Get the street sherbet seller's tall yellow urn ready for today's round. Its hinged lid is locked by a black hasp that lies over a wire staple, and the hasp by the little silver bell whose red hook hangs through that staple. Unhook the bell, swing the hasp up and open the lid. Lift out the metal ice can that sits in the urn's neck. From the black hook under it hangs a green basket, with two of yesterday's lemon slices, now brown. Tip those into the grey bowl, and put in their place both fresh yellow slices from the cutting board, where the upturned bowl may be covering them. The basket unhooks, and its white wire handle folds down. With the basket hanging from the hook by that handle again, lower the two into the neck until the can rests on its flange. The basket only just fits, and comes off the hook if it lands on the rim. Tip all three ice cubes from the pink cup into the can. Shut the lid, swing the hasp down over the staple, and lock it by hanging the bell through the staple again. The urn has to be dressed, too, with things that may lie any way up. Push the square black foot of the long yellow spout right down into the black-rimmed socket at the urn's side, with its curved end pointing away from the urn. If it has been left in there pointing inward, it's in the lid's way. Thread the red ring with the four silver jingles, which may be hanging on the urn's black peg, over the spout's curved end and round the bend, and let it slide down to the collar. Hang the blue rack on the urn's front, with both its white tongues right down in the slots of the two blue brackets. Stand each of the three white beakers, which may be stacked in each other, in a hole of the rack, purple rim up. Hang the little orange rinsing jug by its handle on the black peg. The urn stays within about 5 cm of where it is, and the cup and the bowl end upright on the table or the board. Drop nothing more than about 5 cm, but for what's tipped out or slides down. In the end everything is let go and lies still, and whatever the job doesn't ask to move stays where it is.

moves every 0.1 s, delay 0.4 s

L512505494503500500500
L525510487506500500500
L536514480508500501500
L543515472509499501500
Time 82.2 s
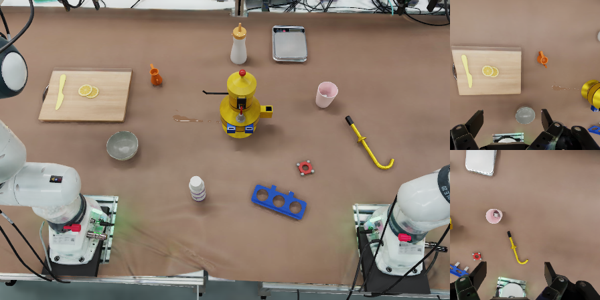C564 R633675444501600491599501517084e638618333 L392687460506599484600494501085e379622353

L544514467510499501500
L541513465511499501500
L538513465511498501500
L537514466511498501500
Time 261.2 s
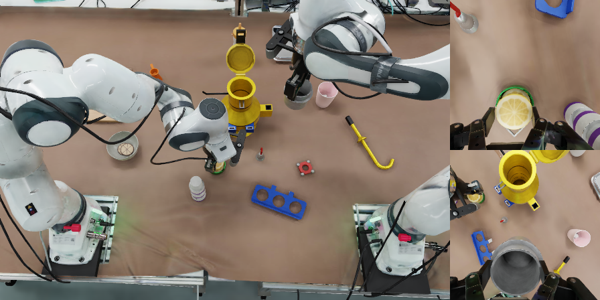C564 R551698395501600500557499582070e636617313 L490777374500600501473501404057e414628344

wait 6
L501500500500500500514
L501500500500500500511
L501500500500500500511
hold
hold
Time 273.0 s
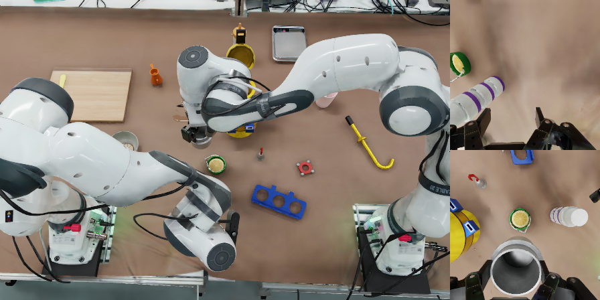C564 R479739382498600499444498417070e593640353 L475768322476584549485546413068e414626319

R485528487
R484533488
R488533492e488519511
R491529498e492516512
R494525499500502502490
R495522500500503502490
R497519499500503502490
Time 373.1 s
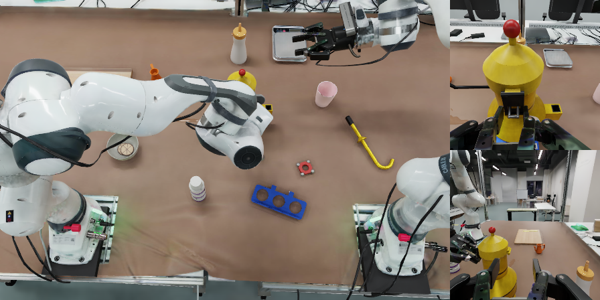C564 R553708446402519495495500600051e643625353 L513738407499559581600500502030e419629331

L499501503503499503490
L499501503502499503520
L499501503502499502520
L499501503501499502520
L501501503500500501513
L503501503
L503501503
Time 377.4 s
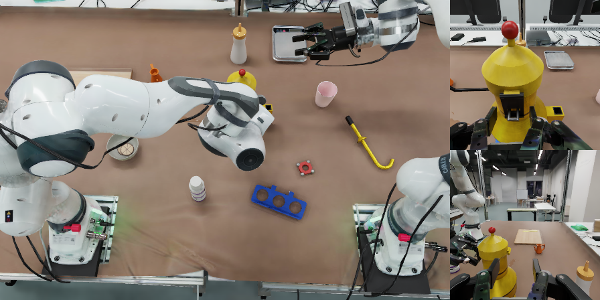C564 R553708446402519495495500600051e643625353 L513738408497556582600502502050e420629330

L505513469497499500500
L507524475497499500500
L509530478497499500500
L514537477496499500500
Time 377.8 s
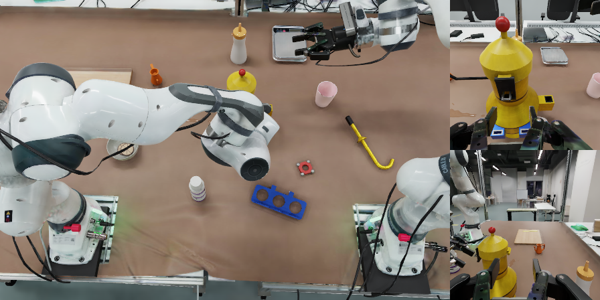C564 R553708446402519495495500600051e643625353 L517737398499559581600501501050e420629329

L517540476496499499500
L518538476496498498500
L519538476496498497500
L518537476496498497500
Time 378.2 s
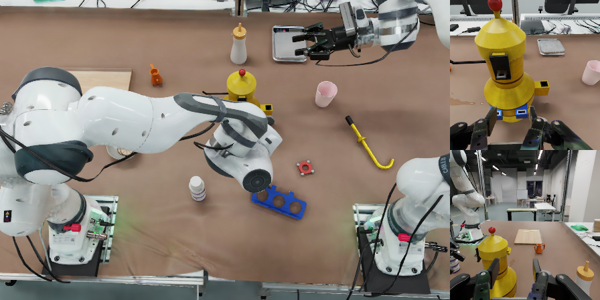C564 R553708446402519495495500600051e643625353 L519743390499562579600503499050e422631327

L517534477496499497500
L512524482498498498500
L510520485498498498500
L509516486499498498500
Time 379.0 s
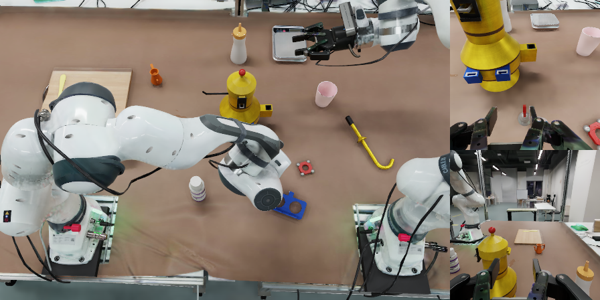C564 R553708446402519495495500600051e643625353 L528763379501568573600503496050e434641327

L504509490499497498500
L503508491500498498500
L503508491500498498500
L502507491500498498500
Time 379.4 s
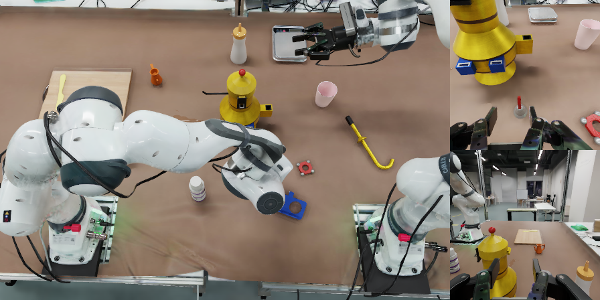C564 R553708446402519495495500600051e643625353 L530767376501570572600502496050e437643326

L501504493500497498500
L500502494500497498500
L500500495500497498500
L499500495501497498500
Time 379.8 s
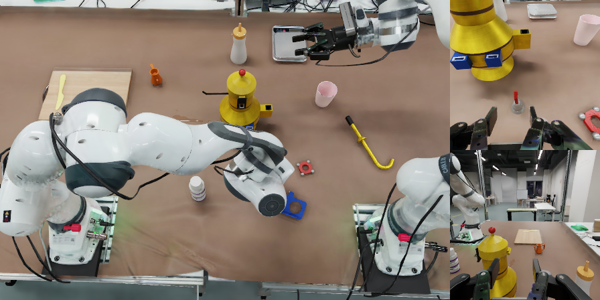C564 R553708446402519495495500600051e643625353 L531770375502571571600502495050e438645326

L498500495501497498500
L498500496501497498500
L498500496501498498500
L498500496
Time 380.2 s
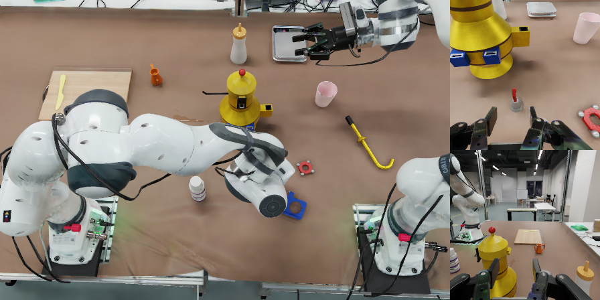C564 R553708446402519495495500600051e643625353 L532771374502571570600502496050e439646326

L498500496
L498500496501498498500
L498500496501498498500
L498500497
L497499498
L497499500
L496499501
L496499502
L496499502
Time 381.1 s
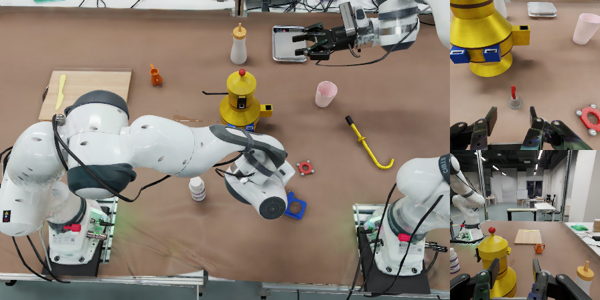C564 R553708446402519495495500600051e643625353 L532771373502571571600500497050e439646326

L496499502
L496499502
L496499501
L497499500
L498499500
L498498499
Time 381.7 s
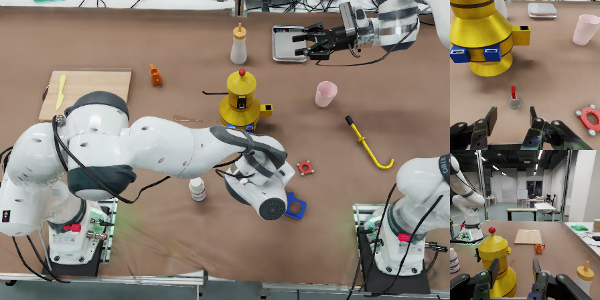C564 R553708446402519495495500600051e643625353 L532771373502571571600500497050e439646325

L499498500
L499498500
L499507509500498500500
L499514517500497500500
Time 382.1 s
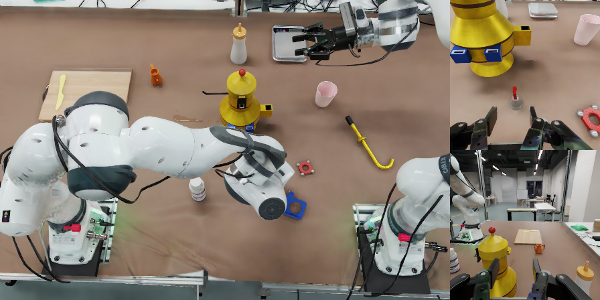C564 R553708446402519495495500600051e643625353 L532771373502570571600500497050e439646325

L500519521500496501500
L502522521499497500500
L506521518
L508518516
L509514513
L509511511
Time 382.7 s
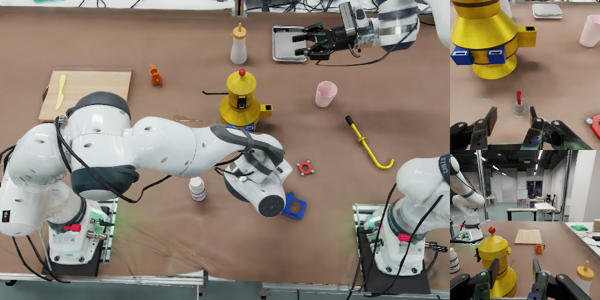C564 R553708446402519495495500600051e643625353 L530774377499569572600501500050e440647326

L509509510
L509508509
L508509510
L508509510
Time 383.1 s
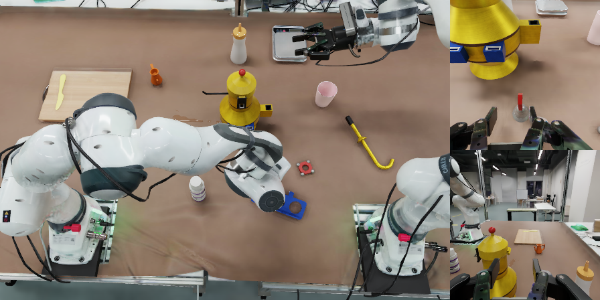C564 R553708446402519495495500600051e643625353 L529778381498570572600501502050e442650327

L508508509
L509506507
L509504505
L509503504
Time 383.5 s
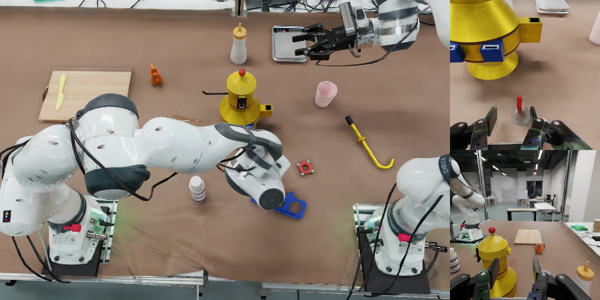C564 R553708446402519495495500600051e643625353 L529780383498570571600501502050e443652328

L509502504
L508502504
L508502504
L508502504
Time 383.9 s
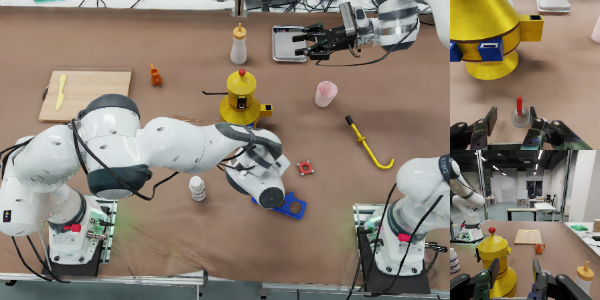C564 R553708446402519495495500600051e643625353 L530781384498570571600501502050e444653328

L508502504
L508502504
L507502504
L505502503
L504502501
L502501499
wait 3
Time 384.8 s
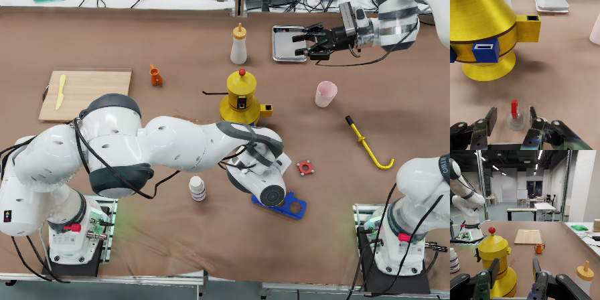C564 R553708446402519495495500600051e643625353 L531782385499571571600500502050e444653329

hold
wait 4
L499498500
L499498500
L499498500
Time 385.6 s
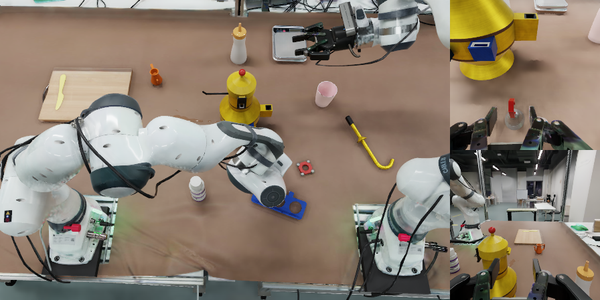C564 R553708446402519495495500600051e643625353 L532782385499571571600500501050e445654329

L499498500
L499498500500500501460
L499498500500500501460
L499498500500500501460
L499498500500500501469
L499498500500500501478
L499498501500500501478
L499498501500500501478
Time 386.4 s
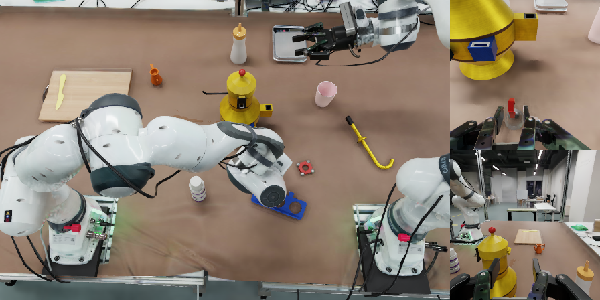C564 R553708446402519495495500600051e643625353 L532782385499571571600500501027e445654329

L499499500
hold
hold
hold
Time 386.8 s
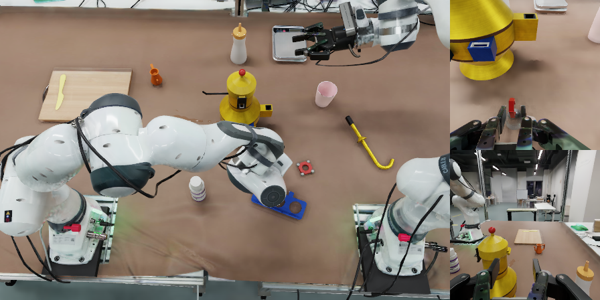C564 R553708446402519495495500600051e643625353 L532782385499571571600500501023e445654329

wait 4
L499486499
L499473499
L494458502
L488447504
L477441509499498500490
L466439512498498500490
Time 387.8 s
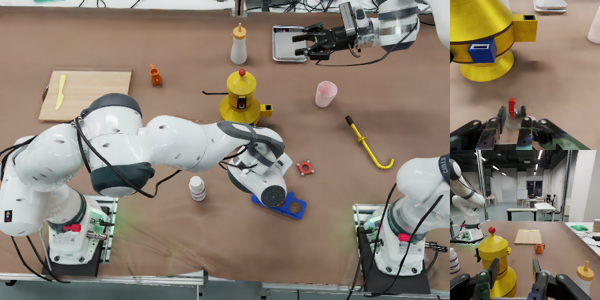C564 R553708446402519495495500600051e643625353 L532781385499570571600501501023e444653329

L459439514498497500490
L456440515498497500490
L456440515498498500490
L457441514497498500490
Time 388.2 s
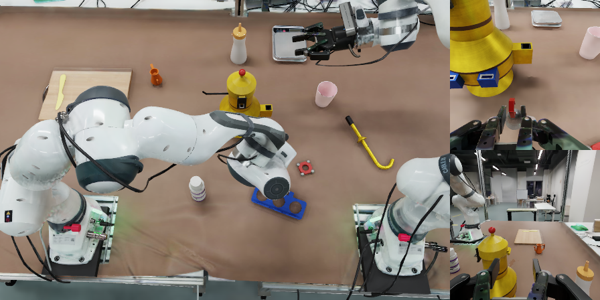C564 R553708446402519495495500600051e643625353 L532766388499569572600501500023e439646330

L460452516497498500490
L463464518497498500490
L472484514
L481501508
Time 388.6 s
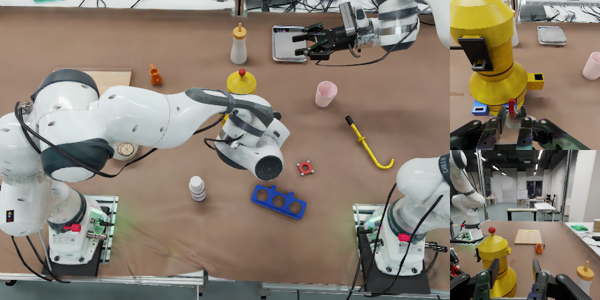C564 R553708446402519495495500600051e643625353 L524747395498569573600501502023e427635331

L489511503
L494515502
L494516504
L494518505
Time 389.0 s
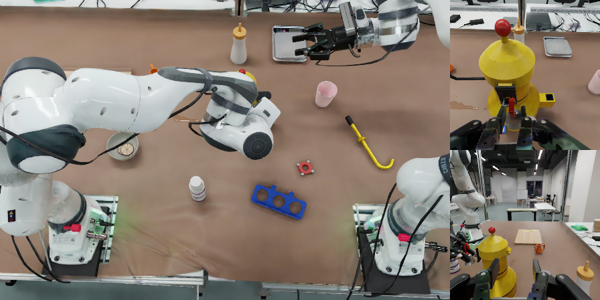C564 R553708446402519495495500600051e643625353 L516735402496569572600501504023e417628331

L494518505
L494518505
L494518505
L494518505
L494518505
L494518505
L494518505
L494518505
L493520507
L492522509
L492522509
L491524511
L490526514
L490527514
L490527514
L490527514
L490527514
L490527514
L490527514
L490527514
L490527514
L490527514
L490527514
L490527514
L490527514
L490527514
L490527514
L490527514
L490527514
L490527514
L490527514
L490527514
L490527514
L490527514
L490526514
L490526514
L490526514
L490526514
L490526514
L490526514
L490526514
L490526514
L490526514
L490526514
L490526514
L490526514
L490526514
L490526514
L490526514
L490526514
L490526514
L490526514
L490526514
L490526514
L490526514
L490526514
L490526514
L490526514
L490526514
L490526514
L490526514
L490526514
L490526514
L490526514
L490526514
L490526514
L490526514
L490526514
L490526514
L490526514
L490526514
L490526514
L490526514
L490526514
L490526514
L490526514
L490526514
L490526514
L490526514
L490526514
L490526514
L490526514
L490526514
L490526514
L490526514
L490526514
L490526514
L490526514
L490526514
L490526514
L490526514
L490526514
L490526514
L490526514
L490526514
L490526514
L490526514
L490526514
L490526514
L490526514
L490526514
L490526514
L490526514
L490526514
L490526514
L490526514
L490526514
L490526514
L490526514
L490526514
L490526514
L490526514
L490526514
L490526514
L490529514
L490532514
L490534514
L490537514
L490540514
L490542514
L490542514
L490542514
L490542514
L490542514
L490542514
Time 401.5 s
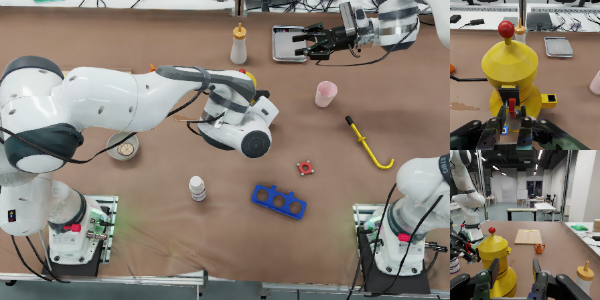C564 R553708446402519495495500600051e643625353 L515735402496569572600501503023e416627332

L490542514
L490542514
L490542514
L490538514
L490534514
L490530514
L490526514
L490526514
L490526514
L490526514
L490526514
L490526514
L490526514
L490526514
L490526514
L490526514
L490526514
L490526514
L490526514
L490526514
L490526514
L490526514
L490526514
L490526514
L490526514
L490526514
L490526514
L490526514
L490526514
L490526514
L490526514
L490526514
L490526514
L490526514
L490526514
L490526514
L490526514
L490526514
L490526514
L490526514
L490526514
L490526514
L490526514
L490526514
L490526514
L490526514
L490526514
L490526514
L490526514
L490526514
L490526514
L490526514
L490526514
L490526514
L490526514
L490526514
L490526514
L490526514
L490526514
L490526514
L490526514
L490526514
L490526514
L490526514
L490526514
L490526514
L490526514
L490526514
L490526514
L490526514
L490526514
L490526514
L490525514
L490525514
L490525514
L490525514
L490525514
L490525514
L490525514
L490525514
L490525514
L490525514
L490525514
L490525514
L490525514
L490525514
L490525514
L490525514
L490525514
L490525514
L490525514
L490525514
L490525514
L490528514
L490531514
L490533514
L490536514
L490539514
L490541514
L490541514
L490541514
L490541514
L490541514
L490541514
L490541514
L490541514
L490541514
L490537514
L490533514
L490529513
L490525513
L490525513
L490525513
L490525513
L490525513
L490525513
L490525513
L490525513
L490525513
L490525513
L490525513
L490525513
L490525513
L490525513
L490525513
L490525513
L490525513
L490525513
L490525513
L490525513
L490525513
L490525513
L490525513
L490525513
L490525513
L490525513
L490525513
L490525513
L490525513
L490525513
L490525513
L490525513
L490525513
L490525513
L490525513
L490525513
L490525513
L490525513
L490525513
L490525513
L490525513
L490525513
L490525513
L490525513
L490525513
L490525513
L490525513
L490525513
L490525513
L490525513
L490525513
L490525513
L490525513
L490525513
L490525513
L490525513
L490525513
L490525513
L490525513
L490525513
L490525513
L490525513
L490525513
L490525513
L490525513
L490525513
L490524513
L490524513
L490524513
L490524513
L490524513
L490524513
L490524513
L490524513
L490524513
L490524513
L490524513
L490524513
L490524513
L490524513
L490524513
L490524513
L490524513
L490524513
L490524513
L490524513
L490524513
L490527513
L490530513
L490532513
L490535513
L490537513
L490540513
L490540513
L490540513
L490540513
L490540513
L490540513
L490540513
L490540513
L490540513
L492530510
L494520507
L497510504
L499501500
L499498496
L499494492
L496494493
L493494493
L492496493
L492499493
L492500493
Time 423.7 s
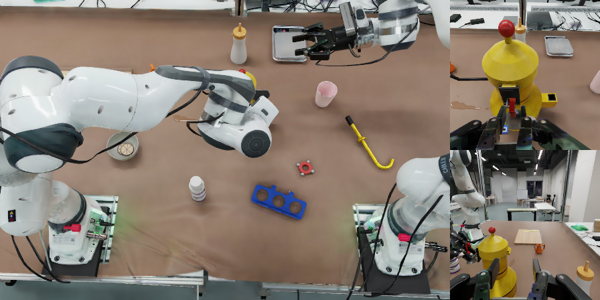C564 R553708446402519495495500600051e643625353 L515734402496570572600502504023e416627332

L493501493
L494501494
L494501494
L494500494
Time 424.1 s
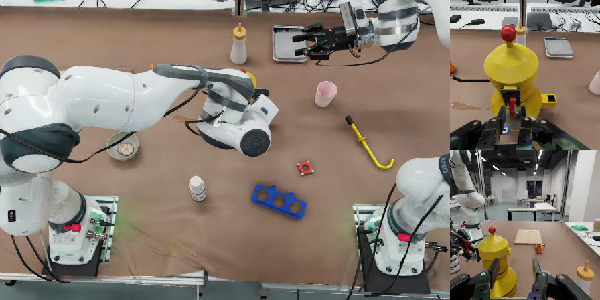C564 R553708446402519495495500600051e643625353 L514733401497569572600501504023e415626331

L494500494
L494500494
L494500494
L494501494
L495500494
L497500495
L498500496
L499501497
L499501497
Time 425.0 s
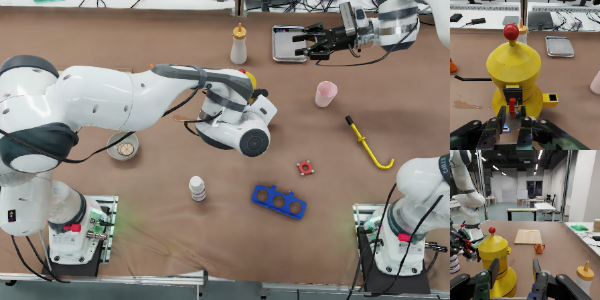C564 R553708446402519495495500600051e643625353 L513733401496570571600501504022e414626331

L499501497
L500501497
L500501497
L500501497
L500500498
L500501498
L499500498
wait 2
L499504501
L500509503
L500513505
L501515507
L503514507
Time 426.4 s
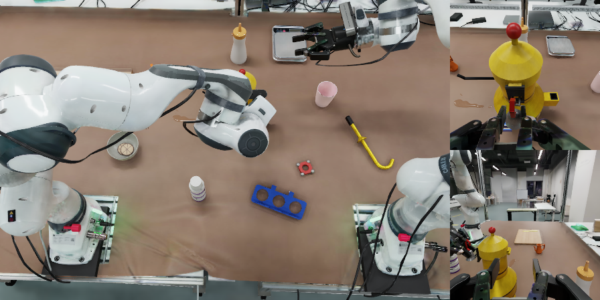C564 R553708446402519495495500600051e643625353 L513733400496570571600501504022e413626331

L505514509
L506514510
L507515511
L507515512
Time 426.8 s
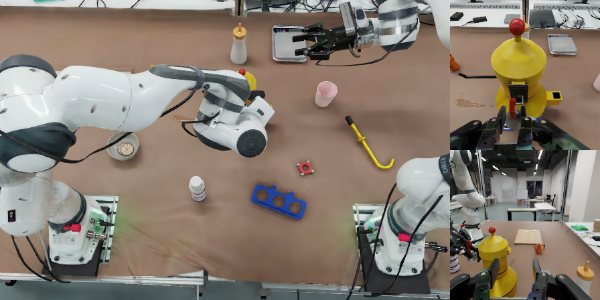C564 R553708446402519495495500600051e643625353 L511735400495571571600502504022e413626331

L507515513
L507515514
L508513513
L508511512
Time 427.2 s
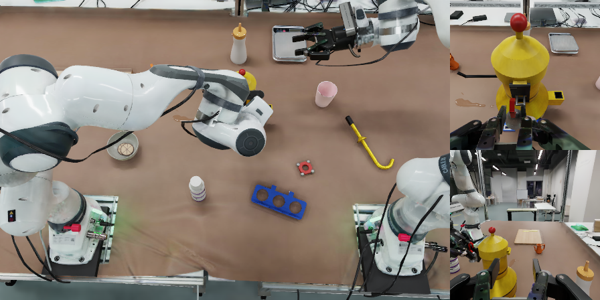C564 R553708446402519495495500600051e643625353 L511736401495571570600502504022e414626332

L509508511502501498490
L509507510502501498490
L509506509502501498490
L509506509502501498490
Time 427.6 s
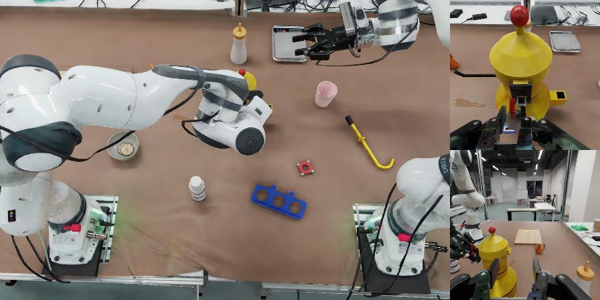C564 R553708446402519495495500600051e643625353 L510739403495572570600503505022e415627332

L509506509502501498490
L509506509502501498490
L509506509502501498490
L508506509
L507505507
L506502505
L505500502
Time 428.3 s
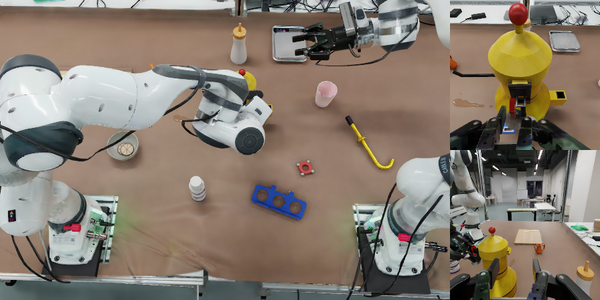C564 R553708446402519495495500600051e643625353 L511739403495572570600502504022e416627332

L503498501
L501497500
L500497499
L499497499
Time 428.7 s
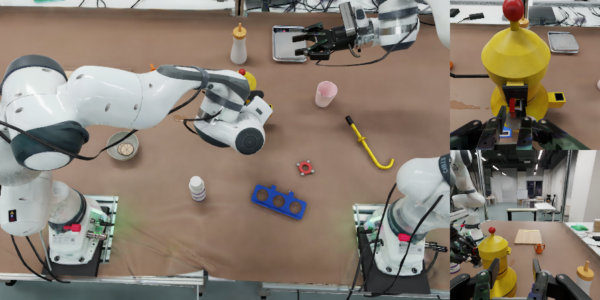C564 R553708446402519495495500600051e643625353 L512741405496571570600501504022e417628333

L499497499
L499497499
L499497499
L499497499
L499497499
L499497499
L499497499
L499497499
L499497499
L499497499
L499497499
L499497499
L499497499
L499497499
L499498499
L498499500
L498500500
L498500500
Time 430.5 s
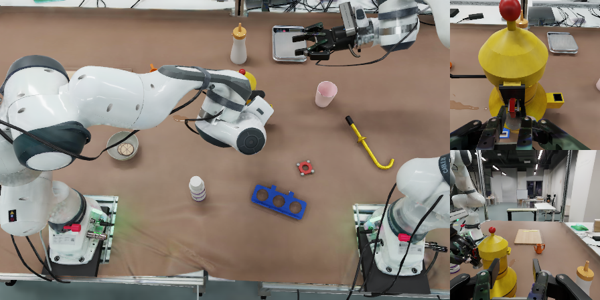C564 R553708446402519495495500600051e643625353 L513741405497571571600501504022e418628333

L498500500
L498503500
L498505500
L498508500
L498510500
L498513500
L498515500
L499515500
L499515500
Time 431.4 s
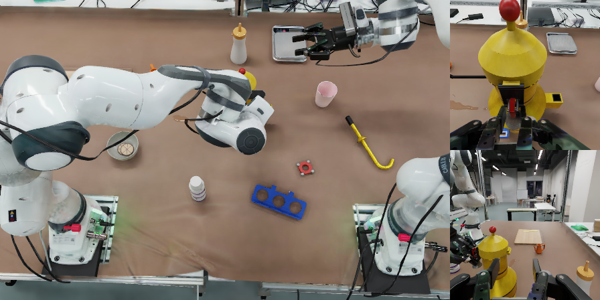C564 R553708446402519495495500600051e643625353 L513741405497571571600500504022e418628333

L500514499
L500514499
L500514499
L500514499
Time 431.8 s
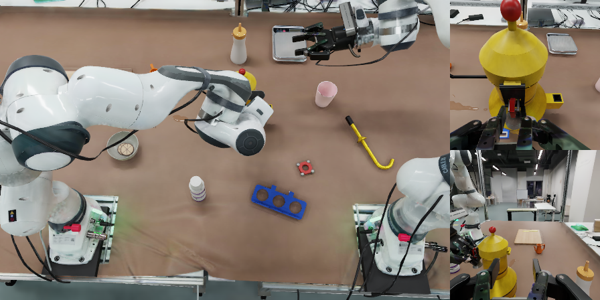C564 R553708446402519495495500600051e643625353 L513741405497570571600500504022e418628333

L500514499
L500512500
L501509500
L501505500
L501502501
hold
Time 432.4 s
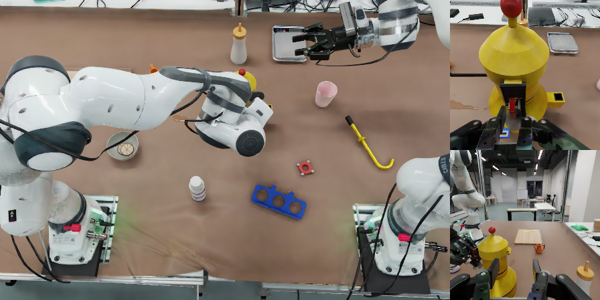C564 R553708446402519495495500600051e643625353 L513743405497570571600501504022e418629333

hold
hold
hold
hold
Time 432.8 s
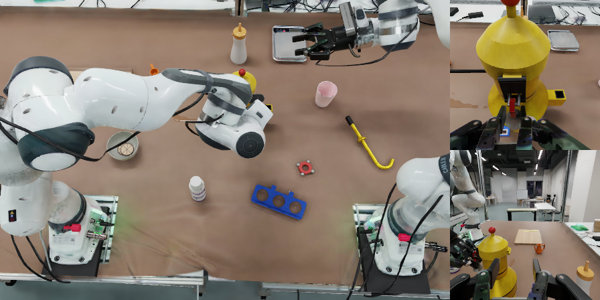C564 R553708446402519495495500600051e644625353 L512744405497571571600501504022e419629333

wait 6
R511508493497503497500 L501500500500500500524
R522516487494506495500 L501500500500500500524
R532523480491509493500 L500500500500500500524
R528519480492509493500 L500500500500500500515
R532518477492510492500
R534517474491512491500
R538520472490513489500
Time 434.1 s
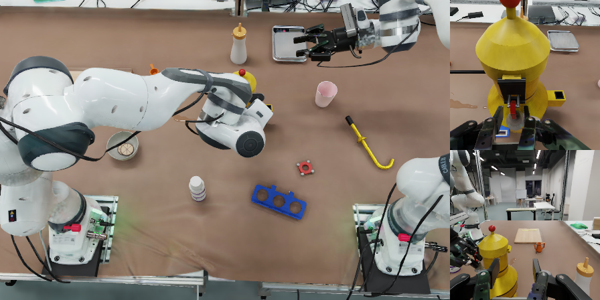C564 R555710445402519496496503600051e644625353 L513744405497571571600501504038e419629333

R531515476493511490500
R532517476493512490500
R534519475492512490500
R539523473490514489500
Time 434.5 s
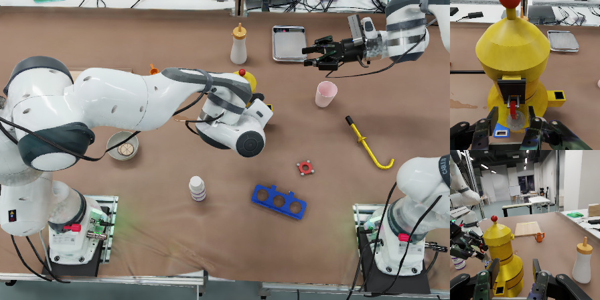C564 R563717441403523500503512599051e643623349 L513744405497571571600501504046e419629333

R532518478492512491500
R534518478492512491500 L501493491
R536520477492513490500 L501484483
R540523474491514489500 L502477475
